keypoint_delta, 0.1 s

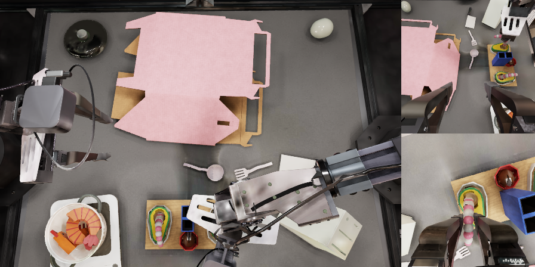R 44 596 -34, -4 98 -18, -96 1 27, 13. L -158 446 106, 64 77 0, 0 0 -100, 47. Camera 698, -1 97 24, 100 1 0

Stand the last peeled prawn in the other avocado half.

R501501497489500504513499497 L502498500502499496502498505
